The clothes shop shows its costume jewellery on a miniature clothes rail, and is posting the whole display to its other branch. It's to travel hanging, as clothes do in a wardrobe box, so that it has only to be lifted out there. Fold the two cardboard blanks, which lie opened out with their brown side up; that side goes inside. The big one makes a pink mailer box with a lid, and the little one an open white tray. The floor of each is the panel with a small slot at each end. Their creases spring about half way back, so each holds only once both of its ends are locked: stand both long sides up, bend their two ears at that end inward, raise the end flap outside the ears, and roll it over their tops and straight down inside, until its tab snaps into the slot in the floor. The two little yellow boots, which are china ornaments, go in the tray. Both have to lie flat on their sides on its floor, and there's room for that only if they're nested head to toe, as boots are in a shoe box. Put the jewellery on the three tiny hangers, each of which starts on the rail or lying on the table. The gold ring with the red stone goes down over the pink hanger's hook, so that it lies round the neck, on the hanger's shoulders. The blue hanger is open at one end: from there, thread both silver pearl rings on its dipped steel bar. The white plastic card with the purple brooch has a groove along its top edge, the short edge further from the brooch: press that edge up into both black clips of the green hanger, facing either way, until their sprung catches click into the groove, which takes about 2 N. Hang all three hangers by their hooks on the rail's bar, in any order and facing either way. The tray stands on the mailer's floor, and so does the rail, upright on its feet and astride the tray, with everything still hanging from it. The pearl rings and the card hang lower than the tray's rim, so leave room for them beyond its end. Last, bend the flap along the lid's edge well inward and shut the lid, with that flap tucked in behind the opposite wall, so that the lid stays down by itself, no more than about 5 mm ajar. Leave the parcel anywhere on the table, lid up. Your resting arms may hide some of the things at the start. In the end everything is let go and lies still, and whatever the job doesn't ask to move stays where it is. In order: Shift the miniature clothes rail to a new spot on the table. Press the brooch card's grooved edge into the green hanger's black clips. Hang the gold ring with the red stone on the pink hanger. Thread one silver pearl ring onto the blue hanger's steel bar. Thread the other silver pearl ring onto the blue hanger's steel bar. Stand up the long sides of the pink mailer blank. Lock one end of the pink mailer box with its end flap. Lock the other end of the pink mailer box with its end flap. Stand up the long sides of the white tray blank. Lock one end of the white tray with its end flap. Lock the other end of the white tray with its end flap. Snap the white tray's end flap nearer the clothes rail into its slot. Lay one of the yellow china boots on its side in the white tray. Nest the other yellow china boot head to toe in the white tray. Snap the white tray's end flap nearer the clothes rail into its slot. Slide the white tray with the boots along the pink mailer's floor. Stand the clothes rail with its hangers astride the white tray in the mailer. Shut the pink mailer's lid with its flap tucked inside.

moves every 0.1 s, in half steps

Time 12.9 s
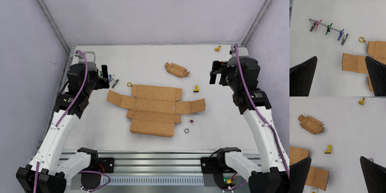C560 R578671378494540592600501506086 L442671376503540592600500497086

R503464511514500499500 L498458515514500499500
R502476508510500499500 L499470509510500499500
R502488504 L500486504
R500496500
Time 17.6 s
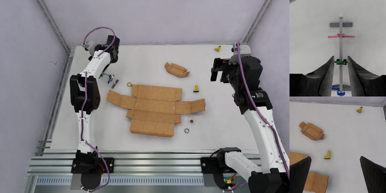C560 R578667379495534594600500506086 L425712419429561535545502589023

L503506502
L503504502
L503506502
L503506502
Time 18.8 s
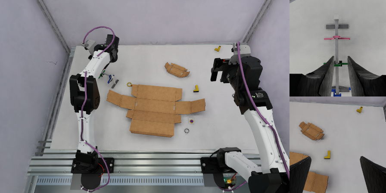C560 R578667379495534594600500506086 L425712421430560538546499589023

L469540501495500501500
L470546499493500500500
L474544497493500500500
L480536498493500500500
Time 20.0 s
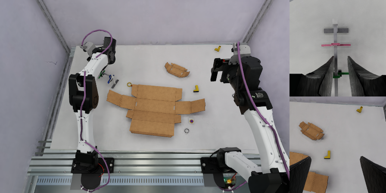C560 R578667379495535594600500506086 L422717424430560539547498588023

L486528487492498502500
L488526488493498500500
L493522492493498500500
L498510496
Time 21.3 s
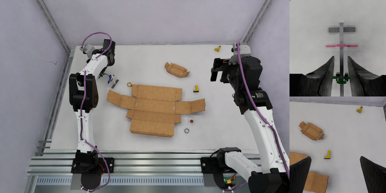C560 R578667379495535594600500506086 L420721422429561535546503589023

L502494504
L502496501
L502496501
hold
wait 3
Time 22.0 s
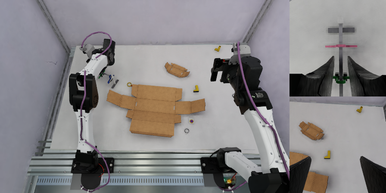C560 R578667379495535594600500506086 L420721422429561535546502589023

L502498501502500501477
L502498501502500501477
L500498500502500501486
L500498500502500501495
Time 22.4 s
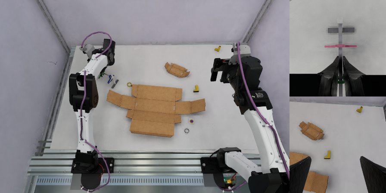C560 R578667379495535594600500506086 L420721422429561535546502589006

L500498500502500501495
L500498500502500501495
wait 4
L496474495
L493448492
L481448468500496500495
L470448445500492500495
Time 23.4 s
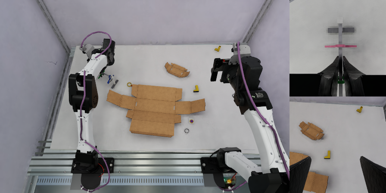C560 R578667379495535594600500506086 L419719420429561535546502589006

L458456425503490499495
L447472413500486500495
L441486415502484501495
L441492422504484500495
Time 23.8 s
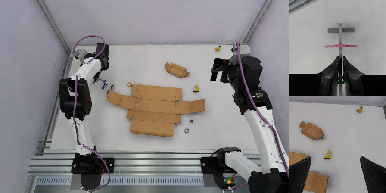C560 R578667379495535594600500506086 L413716407428562530541504591006

L447494425506484501495
L449490424506484501495
L450486427509484501495
L451486425508484502495
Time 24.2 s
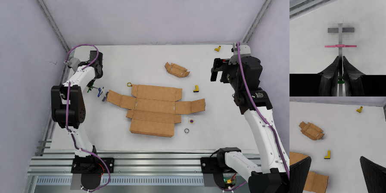C560 R578667379495535594600500506086 L407716393426563525535504594006

L451490421506484501495
L454492424505484503495
L466494448503488502495
L469494454503488502495
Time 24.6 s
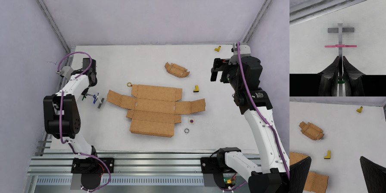C560 R578667379495535594600500506086 L402716382425563522530503595006

L472494461503490502495
L471498455501490503495
L473496459501490503495
L480502479502492504495
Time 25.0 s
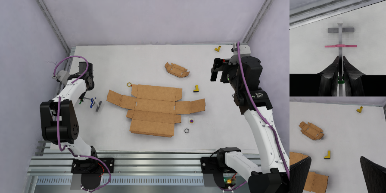C560 R578667379495535594600500506086 L399716376424562520526501596006

L487512490
L489514496
L489514498
L488514500
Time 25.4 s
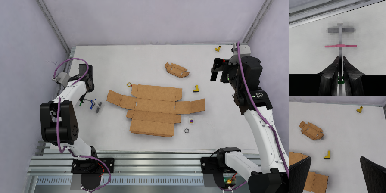C560 R578667379495535594600500506086 L399717375424562520526501597006

L488516500
L488516500
L489516498
L489516498
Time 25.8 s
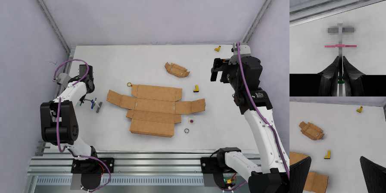C560 R578667379495535594600500506086 L399718375424562521526499597006

L488518497496496502495
L489518496494496503495
L489516496494498503495
L489514496494498503495
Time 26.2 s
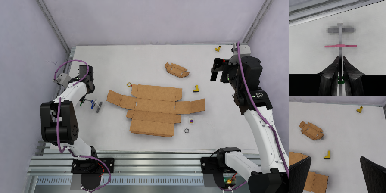C560 R578667379495535594600500506086 L399719375424562521526498597006

L489514496494498503495
L489514496494496503495
L489512496494496503495
L490512497494498503495
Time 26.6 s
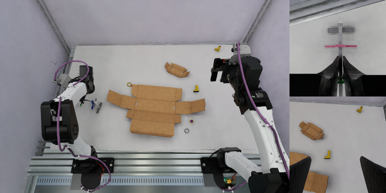C560 R578667379495535594600500506086 L398720375424562520525499597006

L492506498
L494500499
hold
hold
hold
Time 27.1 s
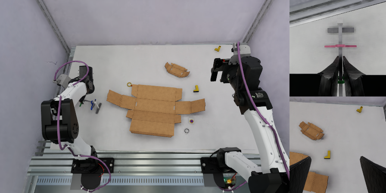C560 R578667379495535594600500506086 L397721375423561519524500597006

hold
hold
L500500500499500502517
L500500500499500502517
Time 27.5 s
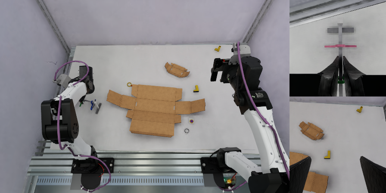C560 R578667379495535594600500506086 L397721375423561519524501597013

L500500500500500500515
hold
L504498500
L503498502
L503498502
L503498502
L503498502
L503498502
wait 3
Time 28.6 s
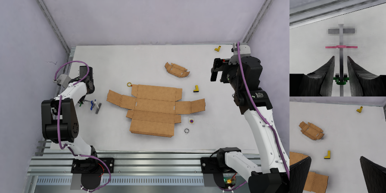C560 R578667379495535594600500506086 L397721375423561518524502597021

hold
hold
hold
hold
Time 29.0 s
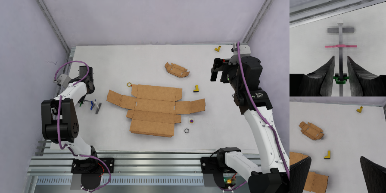C560 R578667379495535594600500506086 L397721375423561519525501597021

hold
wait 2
L506484497
L515470495
L523456493
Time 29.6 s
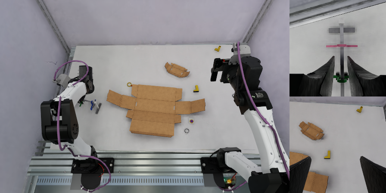C560 R578667379495535594600500506086 L397719374423561519524501597021

L529446494
L523462493
L515480490
L507494488494498503500
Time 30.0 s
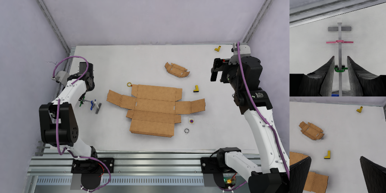C560 R578667379495535594600500506086 L400714374424562520524499597021

L504498493494498503500
L504496498
L504498500
hold
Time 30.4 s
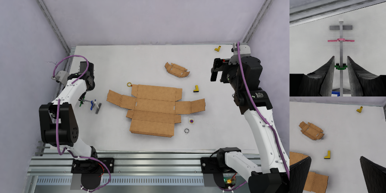C560 R578667379495535594600500506086 L401713374424562519524500597021

L498504499
L497504501
L497504501
hold
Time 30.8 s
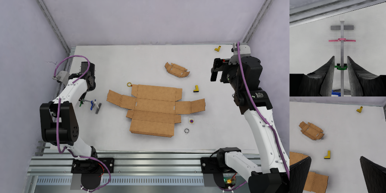C560 R578667379495535594600500506086 L401713373423561517523502597021

hold
hold
hold
L513476498501502494500
L524454495500502488500
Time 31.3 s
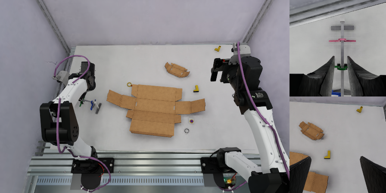C560 R578667379495535594600500506086 L401712373423561517523502597021

L566460486495504469507
L606480474491508453507
L637508452482506436507
L650524437474504429500
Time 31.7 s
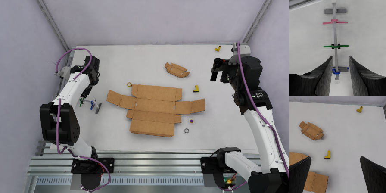C560 R578667379495535594600500506086 L413707373434573519527500596028

L610520446478498443500
L571518458484496460500
L535516467486496476500
L522514478490498485500
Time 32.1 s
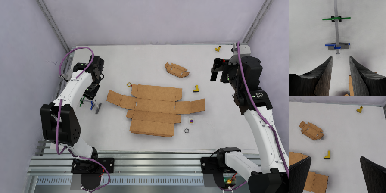C560 R578667379495535594600500506086 L423708370447583515527500596029

L516512484493498489500
L513510486494500490500
L509508489495500493500
L507506492497500494500
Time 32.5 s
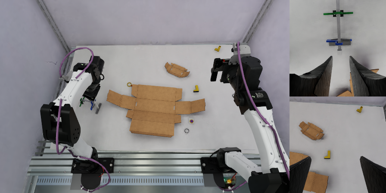C560 R578667379495535594600500506086 L425709369450585514526500596029

L503504495
L500504496
L499502497
L497502498
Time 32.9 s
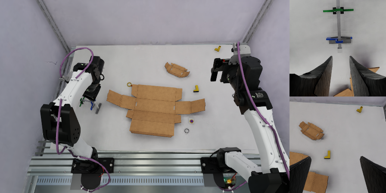C560 R578667379495535594600500506086 L426709368452587513527500596029

L497502498
L497502498
L497502498
L497502498
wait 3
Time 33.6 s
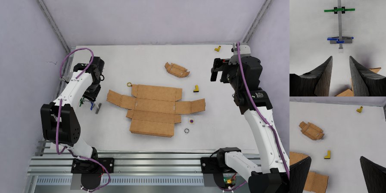C560 R578667379495535594600500506086 L426710368452587512527501596029

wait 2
L490512501
L484526504
L484526504
L484524512
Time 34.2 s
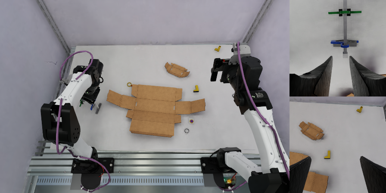C560 R578667379495535594600500506086 L424713366451587510526504597029

L487520518504500500500
L486522515
L486518515
L492522514
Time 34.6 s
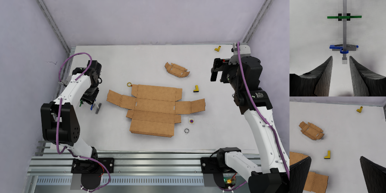C560 R578667379495535594600500506086 L422716367451587510525502597029

L495522513
L497518512
L496520511
L496522511
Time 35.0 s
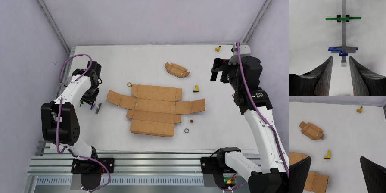C560 R578667379495535594600500506086 L421718367451587511525502597029

L497520510
L497516510
L498510511
L498508508
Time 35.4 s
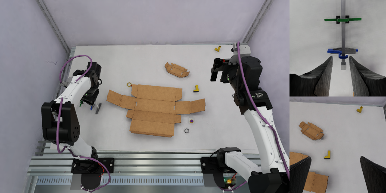C560 R578667379495535594600500506086 L421719368451586511525501597029

L499508506
L499508506
L499508506
L498506503
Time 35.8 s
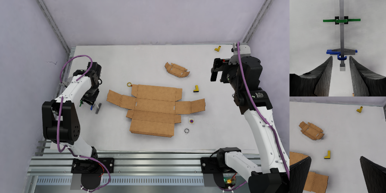C560 R578667379495535594600500506086 L421720368451586511525502597029

hold
hold
hold
hold
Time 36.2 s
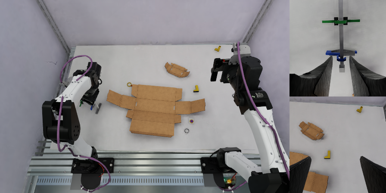C560 R578667379495535594600500506086 L421720368451586511526502597029

L501498498500500500470
L501498498500500500470
L501498498500500500481
L501498498500500500485
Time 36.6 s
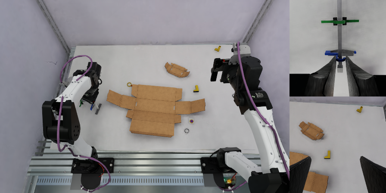C560 R578667379495535594600500506086 L421720369451586511526502597016

L501498498500500500485
L501498498500500500485
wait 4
L498496499
L497494501
L492494502
L485494505
L484494507
L487496506
L494500506
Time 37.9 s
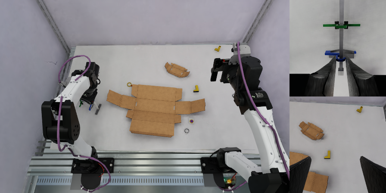C560 R578667379495535594600500506086 L419720368451586510525503597016

L498500508
L498498508
L498498508503500499514
L498498508503500499513
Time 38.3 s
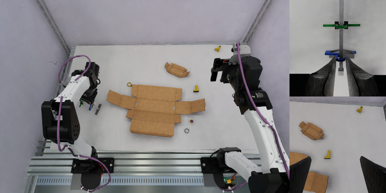C560 R578667379495535594600500506086 L419720368451586510525503597021

L498500508503500499512
L498498508
L500498507
L501500505
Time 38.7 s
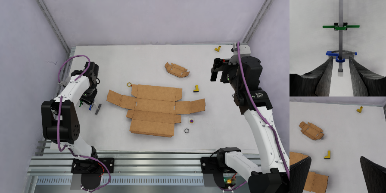C560 R578667379495535594600500506086 L419720369451586511525502597028

L502500504
L501500503
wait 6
L505482499
L512466495
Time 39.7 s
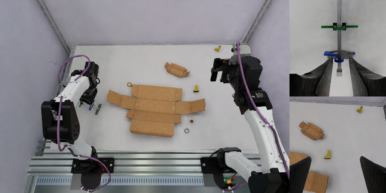C560 R578667379495535594600500506086 L419720369451586511525502597028

L517450494
L522438494
L518450492
L516464488
